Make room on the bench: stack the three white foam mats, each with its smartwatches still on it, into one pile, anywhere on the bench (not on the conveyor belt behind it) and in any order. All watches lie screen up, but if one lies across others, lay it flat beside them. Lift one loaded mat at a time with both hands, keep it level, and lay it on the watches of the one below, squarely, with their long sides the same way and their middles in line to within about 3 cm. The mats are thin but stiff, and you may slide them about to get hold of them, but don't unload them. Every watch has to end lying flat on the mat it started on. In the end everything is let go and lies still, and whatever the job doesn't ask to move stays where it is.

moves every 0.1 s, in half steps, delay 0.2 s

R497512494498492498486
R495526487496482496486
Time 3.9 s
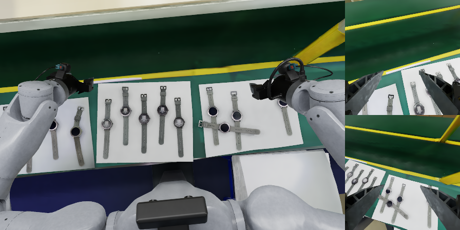C581 R573673306480584550594502533082e623613205 L421703317509583555598502481083e387645209

R489554473493466491493
R484576460489454487500
R480588452485448487500e501488530
R478590454485446487500e502490540
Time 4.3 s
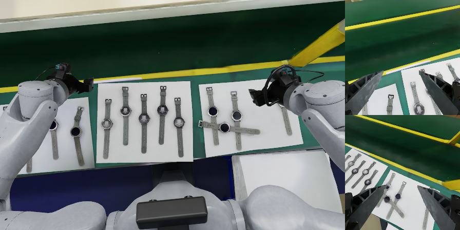C581 R571680302476587544586498551069e624614206 L421703317509583555598502481083e387645209

R481596450485446485500
R477596450485444485500
R477592450485444485500
R472590451485446487500
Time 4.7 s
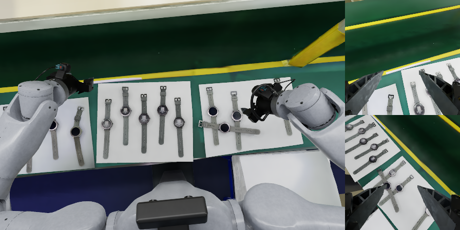C581 R568699293473593526558494581069e624614213 L421703317509583555598502481083e387645209

R471596449487450489500
R467600447489454491500
R471588449490472495500
R472572455492486501500
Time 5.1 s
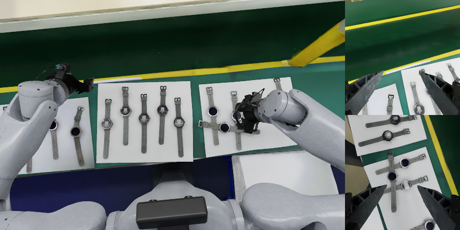C581 R564717283479597508521496598069e625624223 L421703317509583555598502481083e387645209

R485548470496494502500
R490532481
R495514491
R497506494
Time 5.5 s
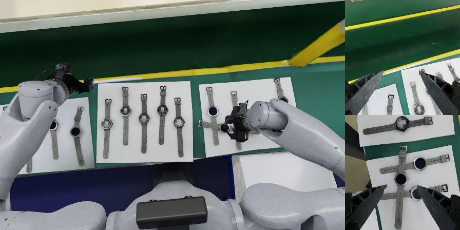C581 R560730276479598503512500599069e624632227 L421703317509583555598502481083e387645209

R500502500
hold
R496514500
R494528499500502500500
R490546497500506500500
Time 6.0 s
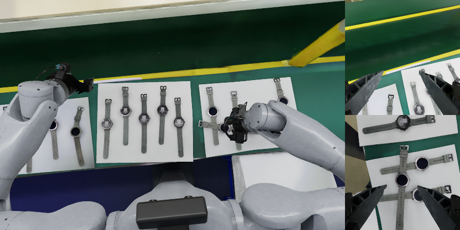C581 R560732275479598503512500599069e624633227 L421703317509583555598502481083e387645209

R490558497498506500500
R491552493
R494540497
R496528498
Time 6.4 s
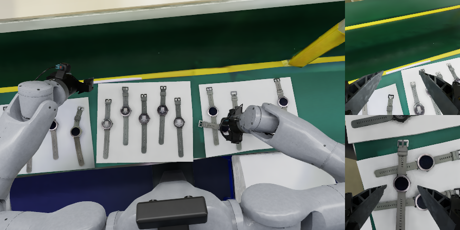C581 R559741275479598503515500599069e623638229 L421703317509583555598502481083e387645209

R498524498
R498514498500500500466
R500506500500500500466
R500500500500500500480
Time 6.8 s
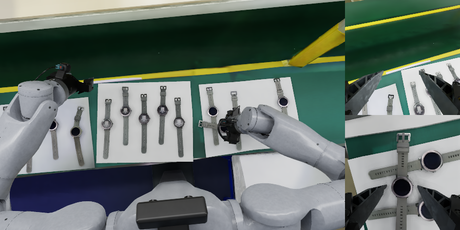C581 R558746275479598503515500599062e622642230 L421703317509583555598502481083e387645209

R500500500500500500491
R500500500500500500491
R500500500500500500491
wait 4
R500492500
R500484500
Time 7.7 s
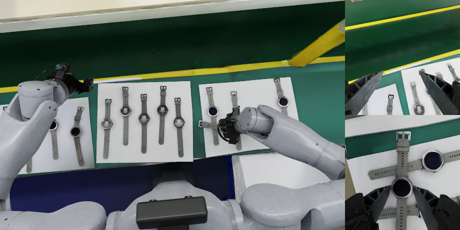C581 R558746275479598503515500599045e622642230 L421703317509583555598502481083e387645209

R502460502
R502442504
R503434506
R503432506
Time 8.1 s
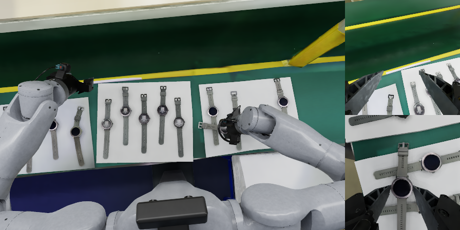C581 R558742274479598502515501599045e622640229 L421703317509583555598502481083e387645209

R505440507
R503448506
R504464504
R503476506
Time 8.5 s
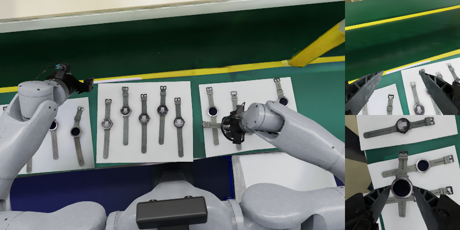C581 R558730274479598502515501599045e624633227 L421703317509583555598502481083e387645209

R502488504
R502494502
hold
hold
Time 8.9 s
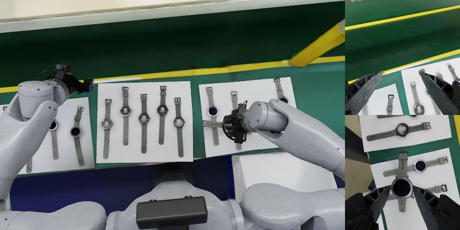C581 R558726275479598502515501599045e624630226 L421703317509583555598502481083e387645209

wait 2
R509498507502510500490
R517498510502518500490
R539502514500534498490
R555504517498550498490
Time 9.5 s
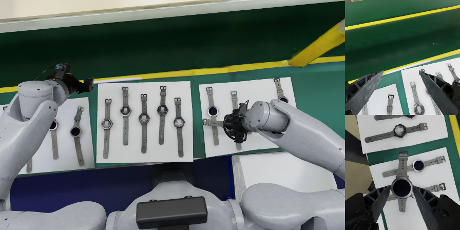C581 R559725276478598505520500598045e624629225 L421703317509583555598502481083e387644209

R569504519498556496490 Le496480504
R568502521498556496490 Le496478504
R568502523498556498490 L496498500
R568502525500556498490
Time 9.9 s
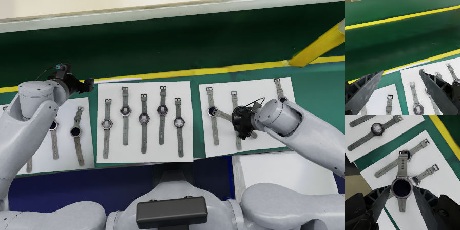C581 R568725280481598511553501585045e625623222 L421704317509583555598502481083e387643210

R568500525500556496490
R566500524500556498490
R564500524500556498490
R566500524500556498490
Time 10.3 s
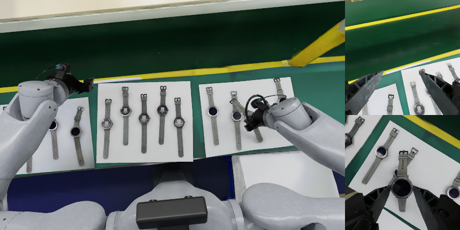C581 R581725285488598517583501555045e625619219 L421703317509583555598502481083e387642210

R556504523500548498490 Le496484504
R550508521500542498490 Le496482504
R527522517500526500490 L496498502
R513534513500512500490
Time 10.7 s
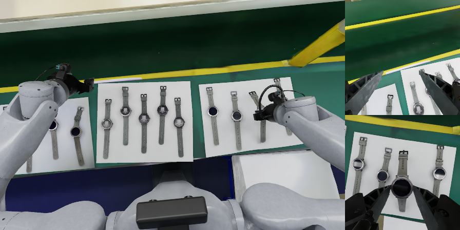C581 R593726289496598520598500519045e625619219 L421704317509583555598502481083e387641210

R501542510
R497546506
R495546506
R495546506
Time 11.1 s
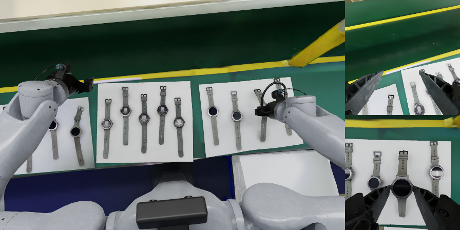C581 R596732293498598521599500510045e625623221 L421703317509583555598502481083e386640210

R495546506
R495546506
R496540504 Le498488502
R496534502 Le498486502
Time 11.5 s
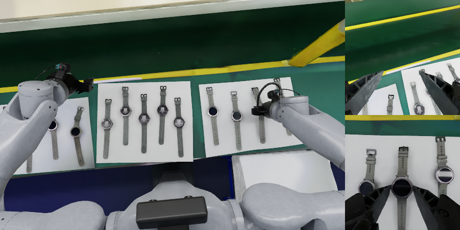C581 R596740295498598521599500510045e624629225 L421703317509583555598502481083e386640210

R496526500
R496518498
R498510496500500500516
R498506496500500500516
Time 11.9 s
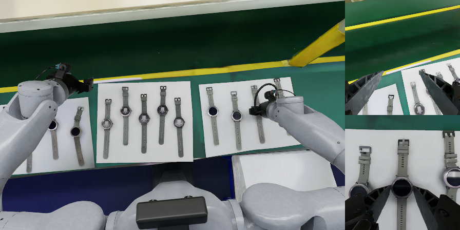C581 R595746295498598521599500510045e624633227 L421703317509583555598502481083e386638210

R498504496498500500511
R498504496
R498504498
hold
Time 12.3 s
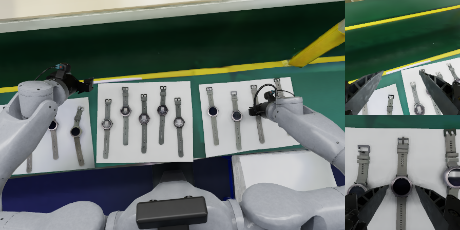C581 R595746295498598521600500510059e624633227 L421703317509583555598502481083e386638210

hold
hold
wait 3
R500486500 L508504501498500498460
R500474500 L514508503494498495460
